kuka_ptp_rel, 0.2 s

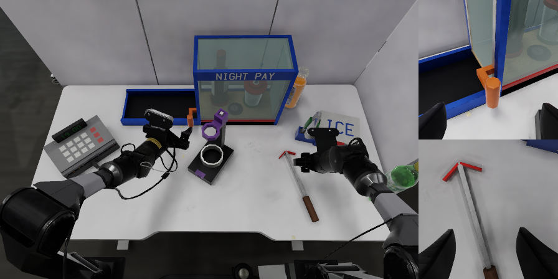R joints 3 85 -47 -3 39 4, 308 -302 119, 34 1 -94, 0 -100 -1, 52. L joints -28 98 -46 -8 -20 7, 413 106 152, 79 -36 -49, -41 -91 0, 79. Camera -4 -9 855, 47 2 -88, 2 -100 -1

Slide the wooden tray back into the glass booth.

R: GRIP(51.7)
L: PTP_REL {A1 -0.04, A2 -0.05, A3 0.03, A4 -0.11, A5 0.05, A6 0.07}
L: GRIP(80.2)
